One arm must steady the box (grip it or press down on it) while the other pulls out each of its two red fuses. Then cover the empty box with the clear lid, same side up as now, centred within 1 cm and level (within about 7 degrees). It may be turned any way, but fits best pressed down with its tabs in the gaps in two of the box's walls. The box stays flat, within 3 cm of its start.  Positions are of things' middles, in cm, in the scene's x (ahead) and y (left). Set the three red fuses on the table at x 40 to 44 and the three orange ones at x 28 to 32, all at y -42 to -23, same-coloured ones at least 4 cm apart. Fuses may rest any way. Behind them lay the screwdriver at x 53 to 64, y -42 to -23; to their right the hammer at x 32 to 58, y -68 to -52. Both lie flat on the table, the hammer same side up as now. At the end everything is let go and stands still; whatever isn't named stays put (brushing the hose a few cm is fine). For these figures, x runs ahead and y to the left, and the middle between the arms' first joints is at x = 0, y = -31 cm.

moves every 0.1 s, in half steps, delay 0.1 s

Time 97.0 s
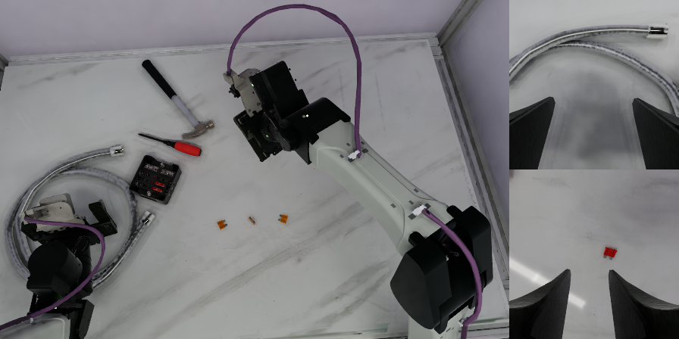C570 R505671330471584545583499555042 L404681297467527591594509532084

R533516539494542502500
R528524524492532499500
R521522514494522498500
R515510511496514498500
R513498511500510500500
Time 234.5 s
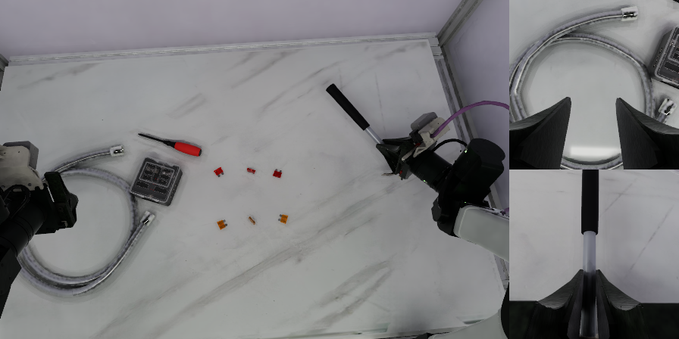C570 R570678330443527578580495560014 L406663297492567574599501510049

R494558475480496504490
R492554475480496504490
R494552477482496505490
R494550477482496505490
R496550478482496505490
R494550477482496505490
R494550477482496505490
R494550477482496505490
R494550477482496505490
R494550477482496505490
R494544477484496503490
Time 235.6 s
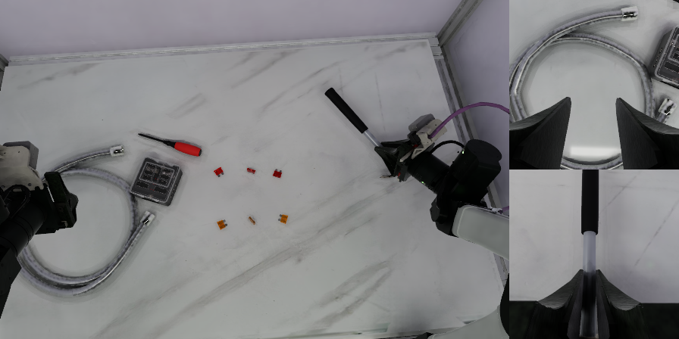C570 R570681329443530577580499560014 L406663297492567574599501510049

R493528481488496503490
R495510490496496502490
R496500496
R494498498
R496498498
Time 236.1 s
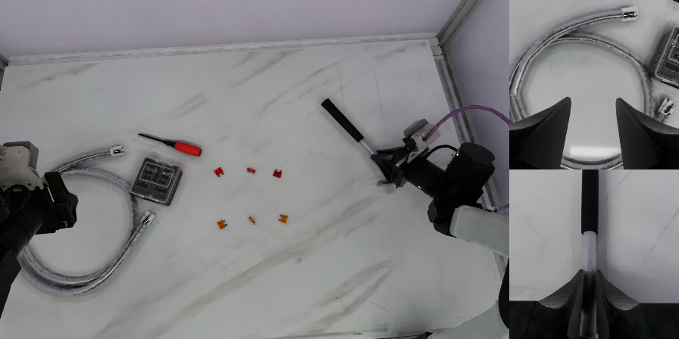C570 R569685327442533575580502560014 L406663297492567574599501510049

R496498498
R496498498
R496498498
R496498498
R496498498
R496498498
R496498498
R494502496
R494506496498496502490
R496510496
R496510498
R496506498
hold
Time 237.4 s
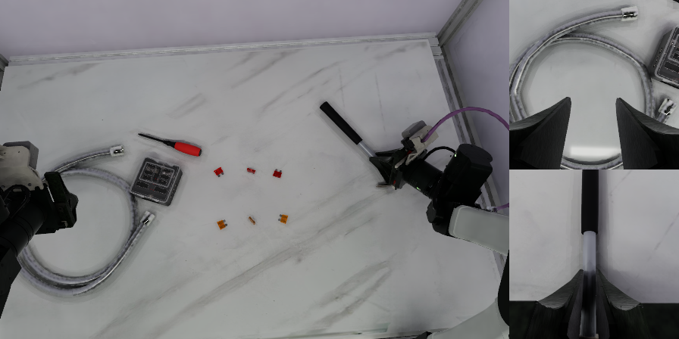C570 R569687326442534574579504561014 L406663297492567574599501510049

R498498500500498500518
R498498500500498500518
R498498500500498502517
hold
R500504498
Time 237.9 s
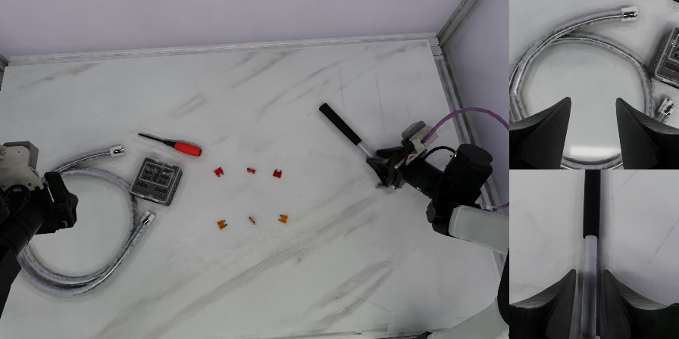C570 R568686327440532573578502563031 L406663297492567574599501510049

R502506498494502500500
R502508498494504500500
R504478500502504498500
R506446504510504497500
R508418507519504493500
R505398508523504494500
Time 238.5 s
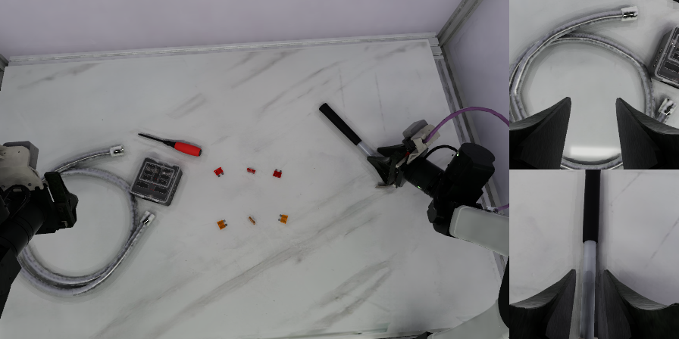C570 R568680328440529575578497563031 L406663297492567574599501510049

R495402508523502494516
R485414507519500493516
R456444505507498492511
R431466505498494494500
R411484507492492493500
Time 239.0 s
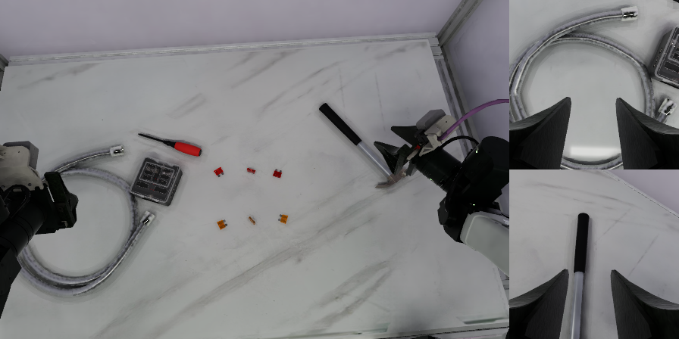C570 R563663329438519576575484565046 L406663297492567574599501510049

R443500506488500495500
R449508506486504493500
R447510508485504493500
R427506509485502491500
R443504508487502491500
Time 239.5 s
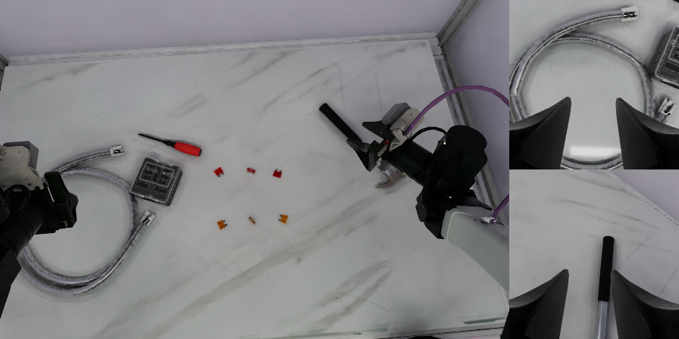C570 R547661330432522570568483571046 L406663297492567574599501510049

R447512506485504491500
R449518508483504491500
R431518509483502491500
R441520506483502491500
R443530506481502491500
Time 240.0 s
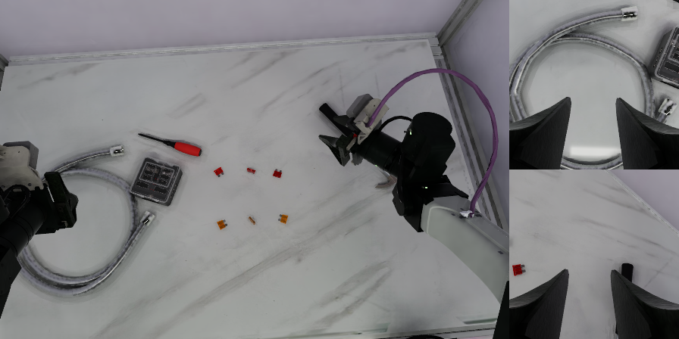C570 R532658330428524565562481576046 L406663297492567574599501510049

R445536506477504488500
R431534509477502488500
R444532504479502488500
R446532502479504488500
R446534504479504488500
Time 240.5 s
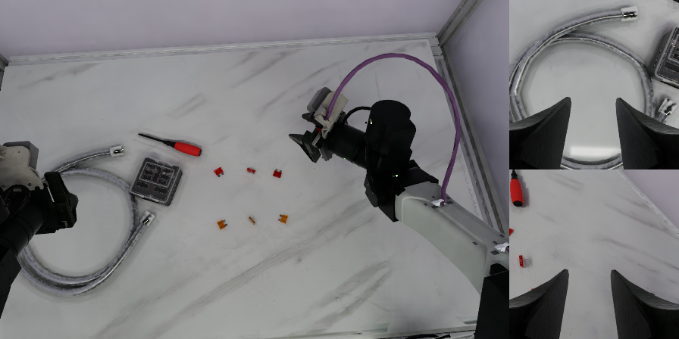C570 R519659331425529559557483581046 L406663297492567574599501510049

R429532507479502488500
R442532502481502489500
R444534502479504488500
R446534504479504488500
R429530507479502486500
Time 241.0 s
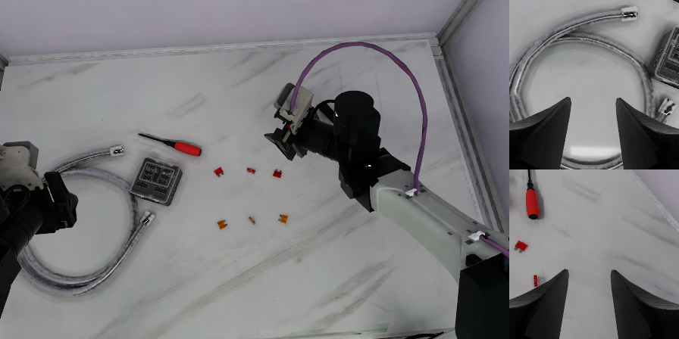C570 R506659333423534554552483584046 L406663297492567574599501510049

R444532500479502488500
R444534496479502486500
R444534498477504486500
R428532503479502484500
R444534498479502486500
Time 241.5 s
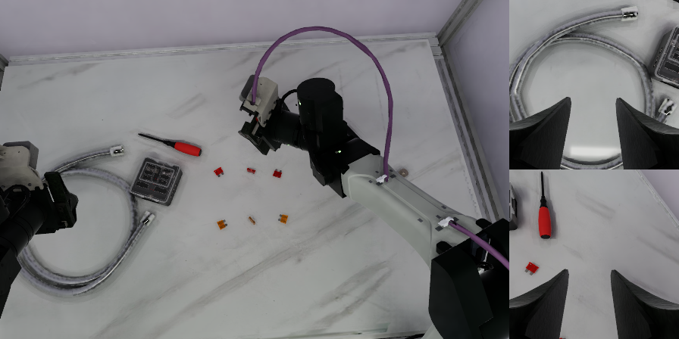C570 R490659334420538547545485588046 L406663297492567574599501510049

R444538494479502486500
R446540496477502484500
R430534503479502484500
R444534496481502485500
R445538488479502482500
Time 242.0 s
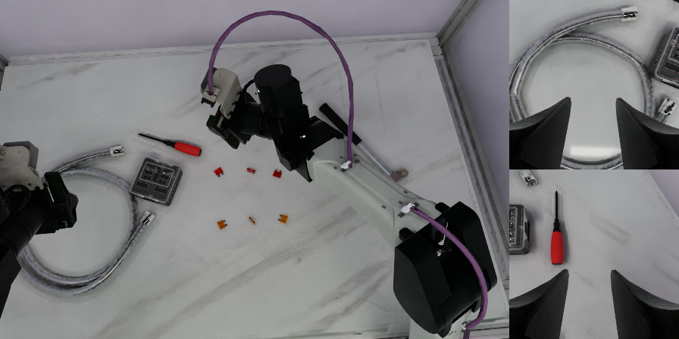C570 R475659335418541541539486591046 L406663297492567574599501510049

R445540490477502482500
R430534499479500482500
R450538494481502483500
R457554487477502480500
R467564485476504478500
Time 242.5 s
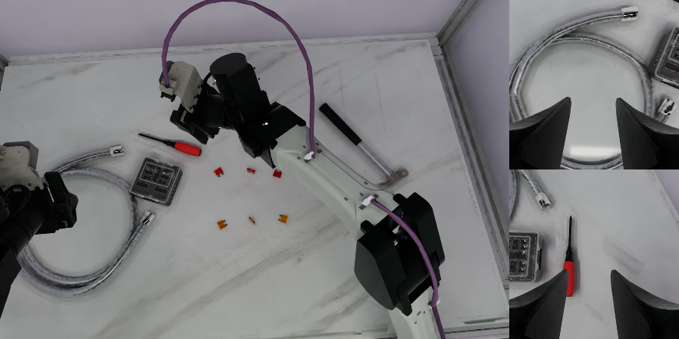C570 R461659335417545534532489594046 L406663297492567574599501510049

R464560493479504480500
R473562490479504480500
R489568483479506480500
R503564484481508481500
R513558487483510483500
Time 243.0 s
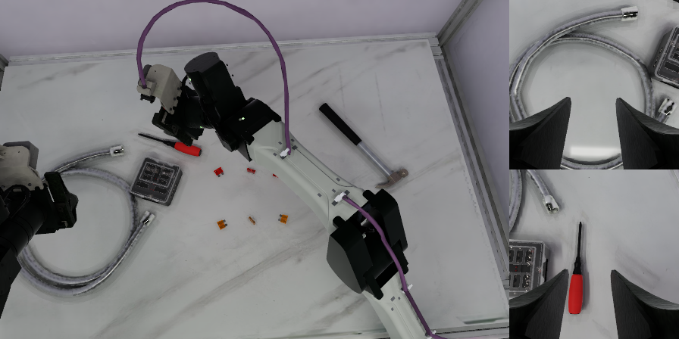C570 R454665335418550529529493595046 L406663297492567574599501510049

R513552491485510485500
R511550493487510485500
R509552493487510485500
R509554493487508485500
R509548493487508487500
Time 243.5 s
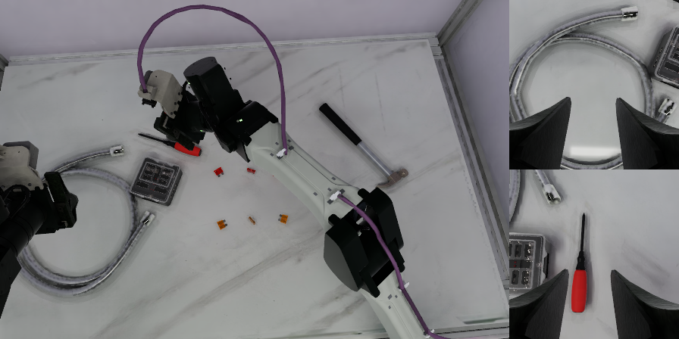C570 R455670335420553528529495595046 L406663297492567574599501510049

R509538493489508487500
R509530493491508489500
R509526493491508489500
R509526493491508489500
R508524495491508489500
R508524495491508489500
R506526494491508489500
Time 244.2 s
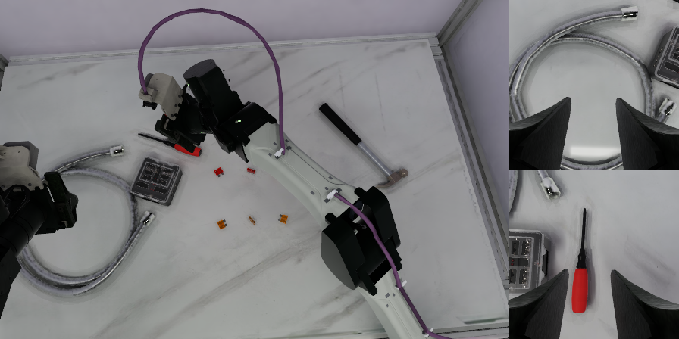C570 R455671335420554527529495595046 L406663297492567574599501510049

R509528493491508489500
R509532493491508489500
R509532491491508489500
R509532491491508489500
R511532491491508489500
R509532491491508489500
R509532491491508489500
R511532491491508489500
R511532491491508489500
R509532491491508489500
R506524494493506491500
R502508498498502498500
R500500500500500500500
hold
R502504498
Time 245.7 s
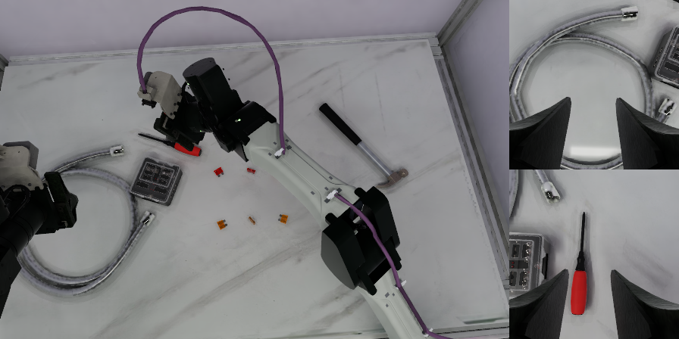C570 R454670335419552527529495596046 L406663297492567574599501510049

R504508498
R506508498
R506508498
R506508498
R506508498
R506510498
R506508498
R506508498
R506508498
R506508498
R506508498
R506508498
R508526495495504492500
R513544493491506489500
R515560489489508485500
R517576485487510481500
R517586483486510479500
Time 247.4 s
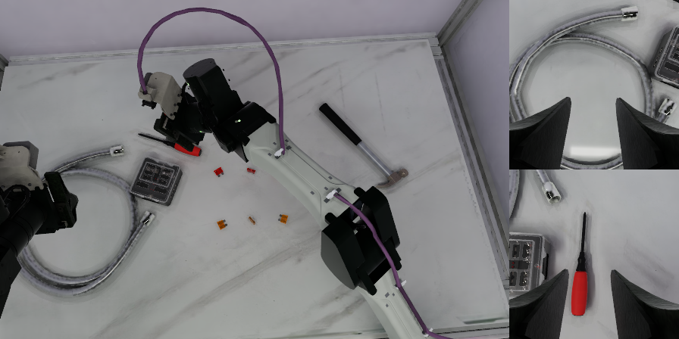C570 R455672335420554527529495595046 L406663297492567574599501510049

R515586483483510481500
R511578481485508483500
R511576481485508483500
R511570481485508485500
R509566481487506485500
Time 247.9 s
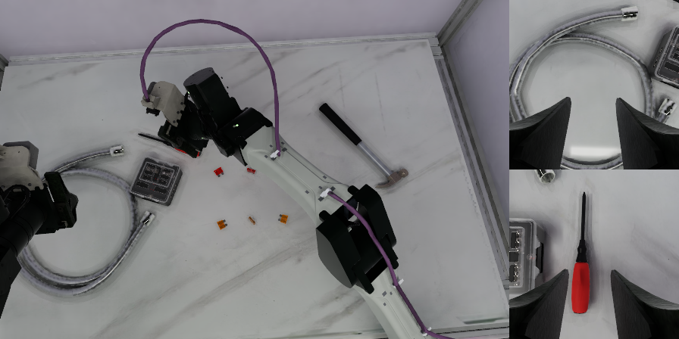C570 R456679334424559527532497595046 L406663297492567574599501510049

R509560483487506487500
R509560481487506487500
R509560481487506487500
R509560481487504487500
R507562483487504487500
